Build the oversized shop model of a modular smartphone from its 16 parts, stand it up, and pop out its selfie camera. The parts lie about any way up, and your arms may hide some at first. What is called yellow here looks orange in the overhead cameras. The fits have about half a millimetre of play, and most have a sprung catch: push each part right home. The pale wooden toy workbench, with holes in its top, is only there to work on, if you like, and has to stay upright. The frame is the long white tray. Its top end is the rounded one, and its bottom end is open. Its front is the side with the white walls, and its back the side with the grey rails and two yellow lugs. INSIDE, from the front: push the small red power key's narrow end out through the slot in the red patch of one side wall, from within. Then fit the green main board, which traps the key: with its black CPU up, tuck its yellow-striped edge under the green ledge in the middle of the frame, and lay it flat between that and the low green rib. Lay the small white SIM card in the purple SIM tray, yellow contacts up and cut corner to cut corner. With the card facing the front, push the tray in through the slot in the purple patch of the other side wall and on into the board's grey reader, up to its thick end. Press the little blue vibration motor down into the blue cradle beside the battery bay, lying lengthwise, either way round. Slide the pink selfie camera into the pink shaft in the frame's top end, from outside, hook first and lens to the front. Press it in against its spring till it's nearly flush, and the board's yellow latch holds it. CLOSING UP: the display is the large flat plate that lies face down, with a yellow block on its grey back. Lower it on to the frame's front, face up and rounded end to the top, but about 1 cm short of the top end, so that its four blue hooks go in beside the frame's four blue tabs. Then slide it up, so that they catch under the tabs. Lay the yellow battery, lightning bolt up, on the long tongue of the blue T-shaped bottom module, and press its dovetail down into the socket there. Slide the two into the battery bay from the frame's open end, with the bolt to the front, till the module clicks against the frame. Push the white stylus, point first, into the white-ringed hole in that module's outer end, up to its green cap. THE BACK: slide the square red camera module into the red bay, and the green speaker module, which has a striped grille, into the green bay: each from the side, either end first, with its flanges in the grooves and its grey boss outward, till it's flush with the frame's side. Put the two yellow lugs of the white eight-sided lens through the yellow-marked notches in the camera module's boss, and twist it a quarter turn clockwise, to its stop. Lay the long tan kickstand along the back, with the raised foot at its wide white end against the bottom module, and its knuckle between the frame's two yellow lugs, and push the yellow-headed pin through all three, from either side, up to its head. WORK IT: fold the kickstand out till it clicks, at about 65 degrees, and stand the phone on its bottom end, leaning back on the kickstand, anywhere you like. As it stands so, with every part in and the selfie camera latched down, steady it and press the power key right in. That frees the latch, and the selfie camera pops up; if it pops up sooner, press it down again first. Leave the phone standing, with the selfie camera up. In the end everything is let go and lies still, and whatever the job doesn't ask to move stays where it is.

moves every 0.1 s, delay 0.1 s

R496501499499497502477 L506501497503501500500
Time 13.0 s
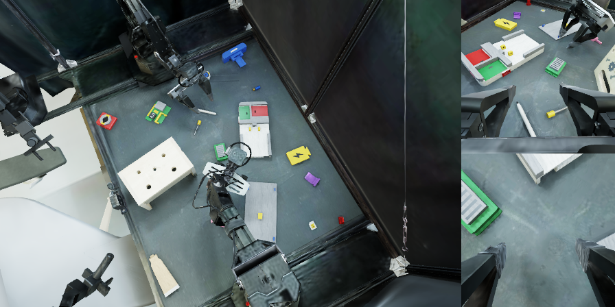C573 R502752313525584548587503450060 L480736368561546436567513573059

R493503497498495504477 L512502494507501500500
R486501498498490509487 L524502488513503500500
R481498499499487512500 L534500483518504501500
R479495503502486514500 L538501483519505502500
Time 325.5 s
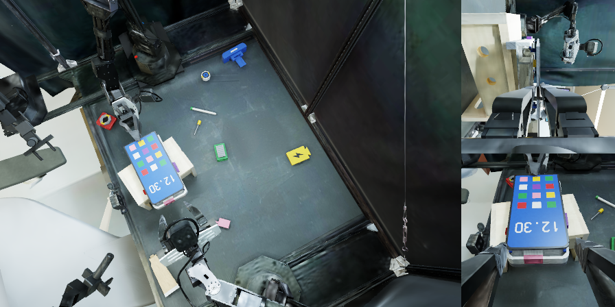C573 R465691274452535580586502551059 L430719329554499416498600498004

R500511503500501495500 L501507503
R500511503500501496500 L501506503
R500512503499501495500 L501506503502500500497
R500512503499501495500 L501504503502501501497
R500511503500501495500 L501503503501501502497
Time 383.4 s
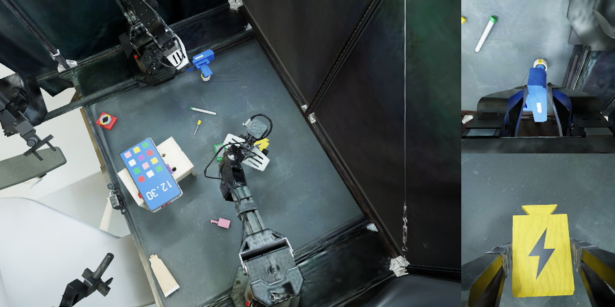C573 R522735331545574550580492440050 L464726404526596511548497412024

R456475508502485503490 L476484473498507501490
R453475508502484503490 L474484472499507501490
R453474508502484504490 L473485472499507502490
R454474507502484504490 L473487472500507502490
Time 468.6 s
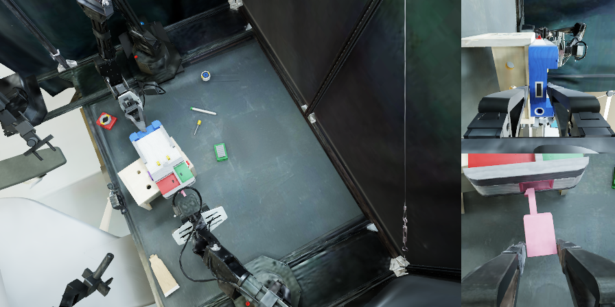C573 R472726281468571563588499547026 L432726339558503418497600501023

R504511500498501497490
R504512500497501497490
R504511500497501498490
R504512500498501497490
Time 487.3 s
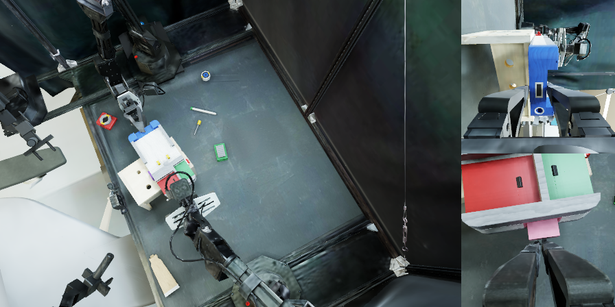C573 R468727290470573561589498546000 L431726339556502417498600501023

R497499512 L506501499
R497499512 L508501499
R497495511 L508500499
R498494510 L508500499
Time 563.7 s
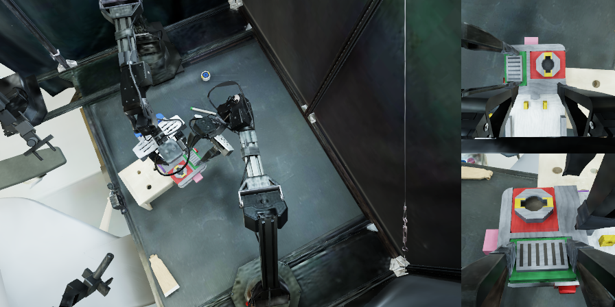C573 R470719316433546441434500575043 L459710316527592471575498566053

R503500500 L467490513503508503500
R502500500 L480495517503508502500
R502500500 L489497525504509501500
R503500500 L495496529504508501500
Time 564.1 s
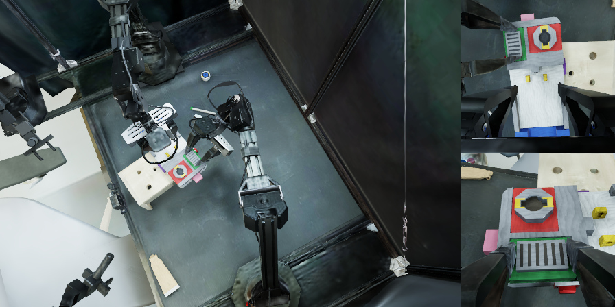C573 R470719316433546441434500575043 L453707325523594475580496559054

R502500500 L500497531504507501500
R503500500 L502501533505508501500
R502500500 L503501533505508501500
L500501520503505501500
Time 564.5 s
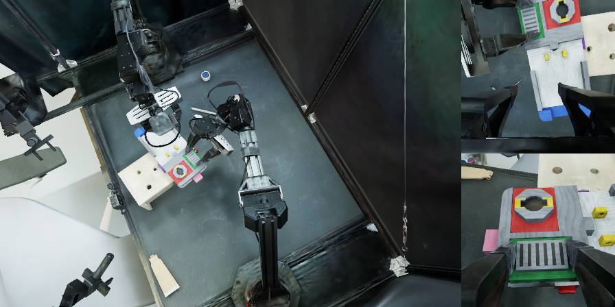C573 R470719316433546441434500575043 L456706338521596480585492552054

R502499501 L499503519503504501500
R502499500 L501505524503505502500
R503500500 L503506529504506502500
R503500500 L506508531504505502500
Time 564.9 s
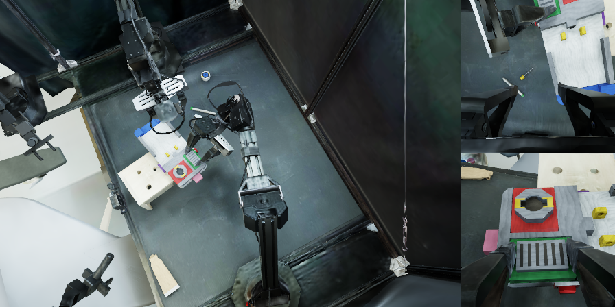C573 R470719316433546441434500575043 L459706349519597484588490547054

R503500500 L505511530504505502500
R502500500 L505512530504504503500
R502500500 L505514529504503503500
R503500500 L505516529503503503500
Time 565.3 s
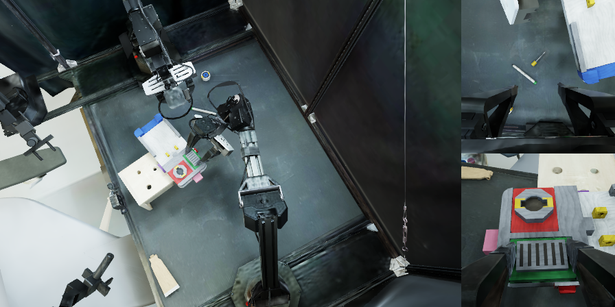C573 R470719316433546441434500575043 L463709363517598489590489543054

R502500500 L505517529503502504500
R502500500 L502512516502502503500
R503500500 L502514515502501503500
R502500500 L503518519502501503500
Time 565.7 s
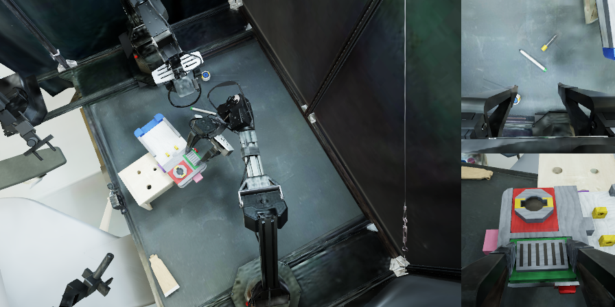C573 R470719316433546441434500575043 L467713374515599493590490542054

R502500500 L507520524502499504500
R502500500 L507521523502498504500
R502500500 L506522521502498504500
R502500500 L505522519501498504500
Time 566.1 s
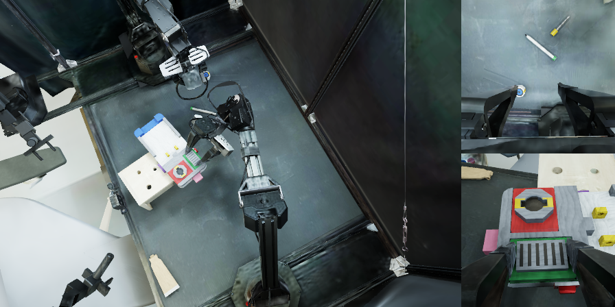C573 R470719316433546441434500575043 L470719385512599496590491543054

R502499500 L506522519501498504500
R502499500 L507523521500497504500
R502500500 L508526523500496505500
R502500501 L508527524500495505500
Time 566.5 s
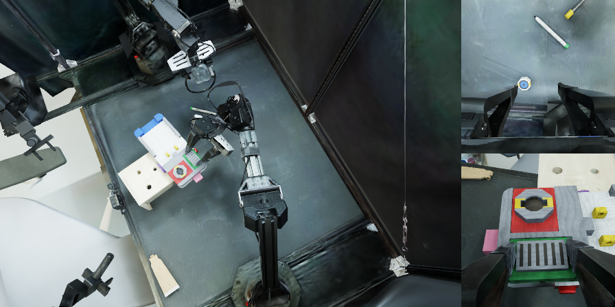C573 R470719316433546441434500575043 L473726396508600499588493547054

R502500500 L505519513500497504500
L505521512500497504500
R502500500 L505524513499497504500
R503500500 L506525516499495504500
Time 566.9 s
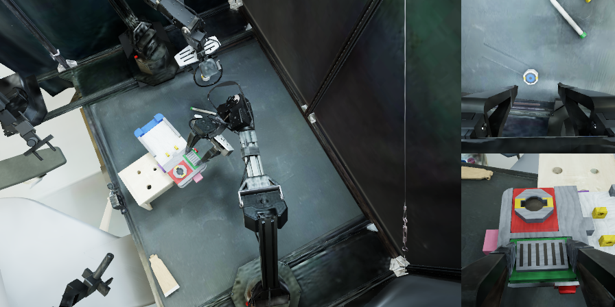C573 R470719316433546441434500575043 L475733405505600499586496551054

R502500501 L505520511499496503500
R502500500 L503519504499498503500
R502501500 L501520500
R502500500 L500519498
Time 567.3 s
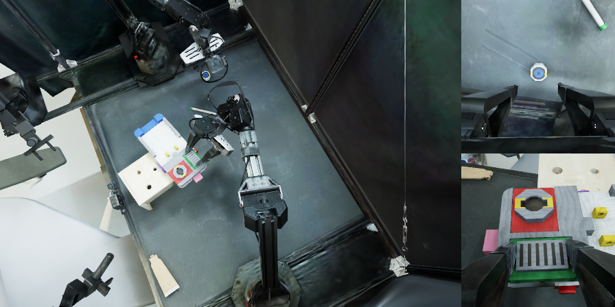C573 R470719316433546441434500575043 L477739411503600499583498556054

L501516497
R502500500 L501514496499500502500
R502501501 L501512495
L500512494
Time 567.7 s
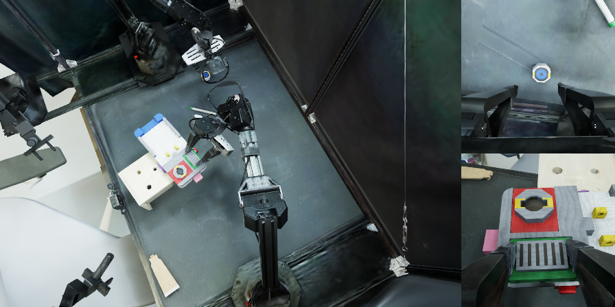C573 R470719316433546441434500575043 L478743413503600499582498557054

L499513493
L499513493
L499510493
L500507493
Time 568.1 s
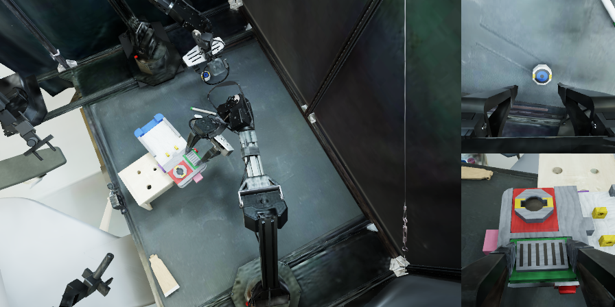C573 R470719316433546441434500575043 L478746413503600499582498557054

L500505493
L499505493
L500504493
L499504493
L499504493
L500504492
L499504493
L499504493
L499504492
L499504492
L499504493
L499510492
L500516491
L500520491
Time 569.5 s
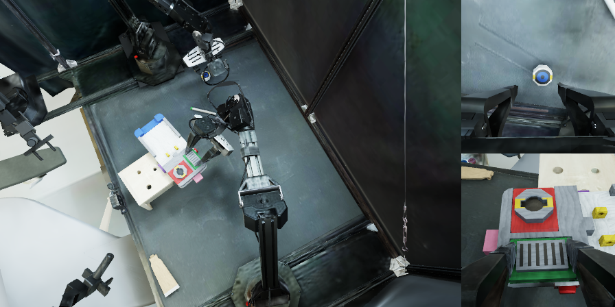C573 R470719316434546441434501575043 L478747413503600499582498557054

L499520491
L499518492
L498516493
L498514492
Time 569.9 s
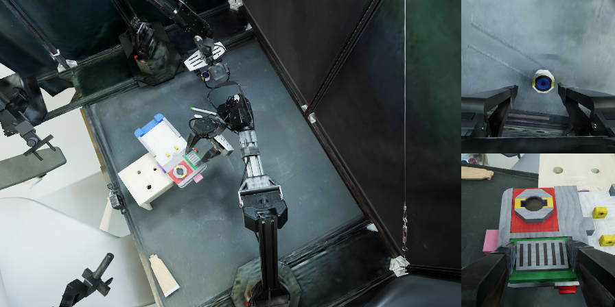C573 R470719316434546441434501575043 L478752413502600499582499557054

L498513492
L498513493
L499512493
L499510493
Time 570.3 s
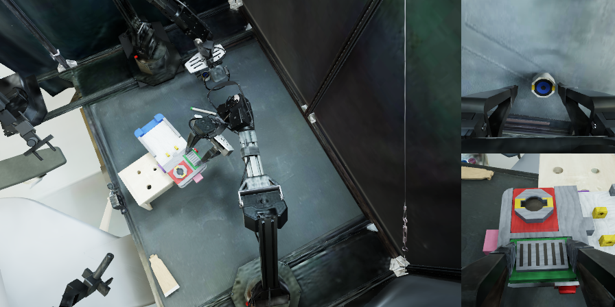C573 R470719316434546441434501575043 L478755413502600499582499557054

L498508493
L498506493
L498505493
L497505493
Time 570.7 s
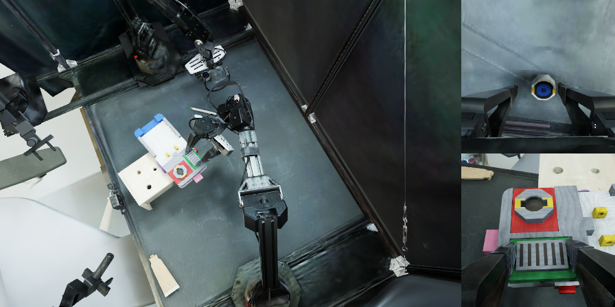C573 R470719316434546441434501575043 L478757413502600499582499557054

L498505493
L498505493
L498505493
L498505493
L498504493
L498503494
L499502495
L500501496
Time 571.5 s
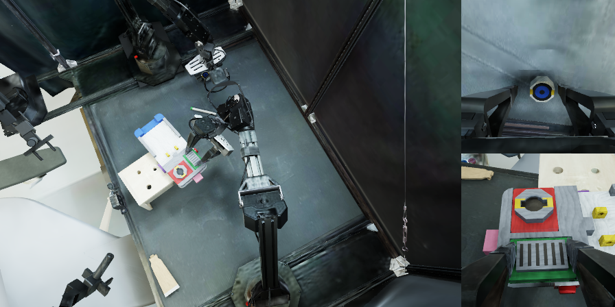C573 R470719316434546441434501575043 L478757412501600499582499557054

L499501496
L499501496
L500501496
L499501496
L499501496
L499501496
L499501496
L499501496
L499501496
L499501496
L499501497500500501460
L499500497500500501460
L500499498500500500460
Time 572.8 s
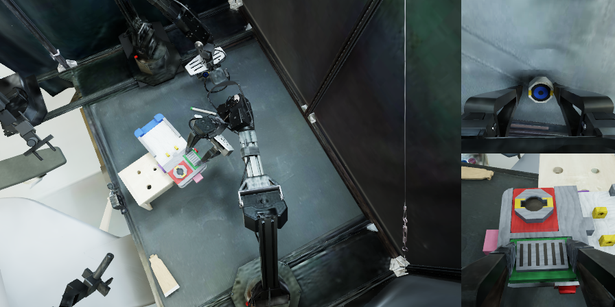C573 R470719316434546441434501575043 L478758412501600499582500557037

L501498498500500500469
L501498498500500500469
L502498498500500500469
L503498498
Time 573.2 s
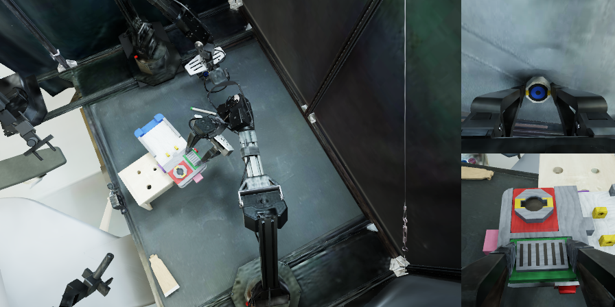C573 R470719316434546441434501575043 L477758413500600499582500557032

L503498497
L503498498
L503498498
L503498498
L503498497
L503498498
L503498498
L504498497
L503498498
L503498498
L503498497
L503498498
L504498497
L503498497
L503498497
L503498498
L504498497
L503498497
L504493497
L503487497
L503476496499501499490
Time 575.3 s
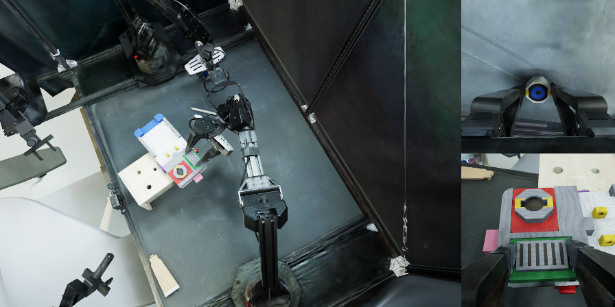C573 R470719316434546441434501575043 L477757413500600500582501557033

L504467494499503498490
L500465484499509498490
L497466475499515499490
L492467467500520499490
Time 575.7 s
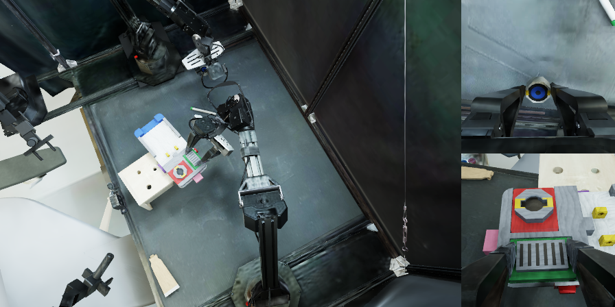C573 R470719316434546441434501575043 L476747410500600499585500553033

L489468465500522499490
L488468463499524499490
L489468462499524499490
L488468461499523499490
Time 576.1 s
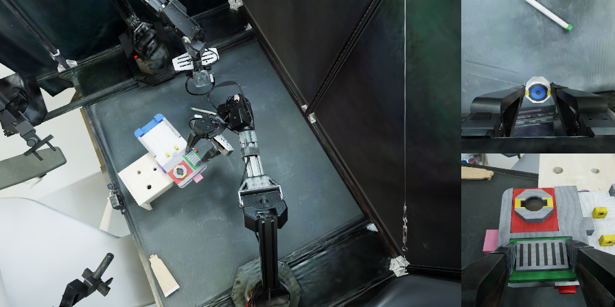C573 R470719316434546441434501575043 L471737399499600500596501529033

L488468460499523499490
L487468459499523499490
L487468458499523499490
L486469456499523500490
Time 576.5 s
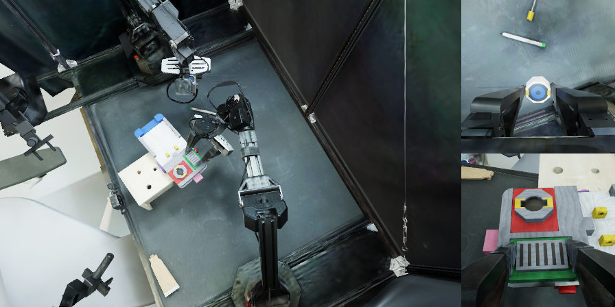C573 R470719316434546441434501575043 L466727386500600500600500501033

L486468454499522500490
L486471456499520500490
L488474458499518500490
L490477462498516500490
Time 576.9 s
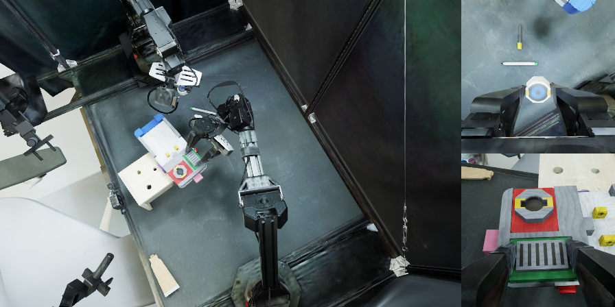C573 R470719316434546441434501575043 L461717371499600500597501476033

L490478461498514500490
L490479460499514499490
L490480461499514499490
L491482460499513500490
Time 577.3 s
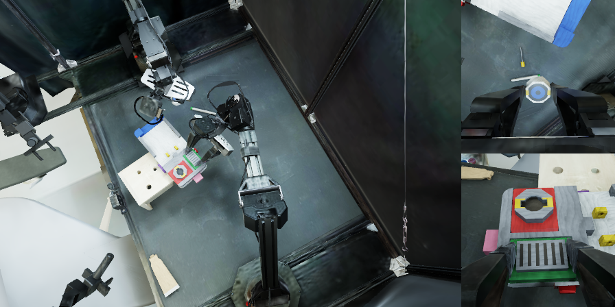C573 R470719316434546441434501575043 L457711359499600500592501460033

L492483458498513500490
L492483457498513500490
L494487470498509500490
L494489469499508500490
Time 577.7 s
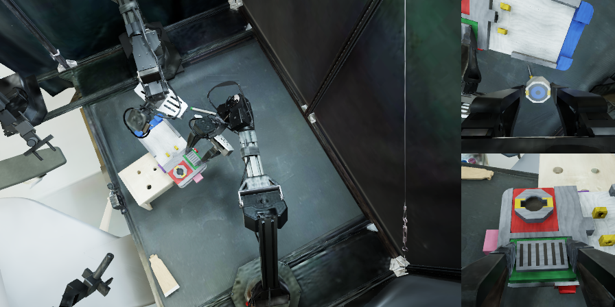C573 R470719316434546441434501575043 L455707346499600501585501447033

L495490463499509500490
L494491458498510500490
L494492456498511500490
L495493455498510500490
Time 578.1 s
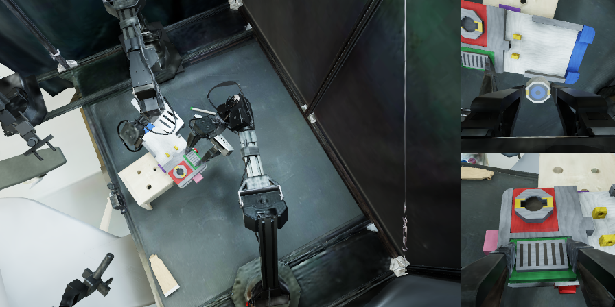C573 R470719316434546441434501575043 L454706334499600502579502439033

L495494458498509500490
L496495458498509500490
L498497457498509500490
L498496467498507500490
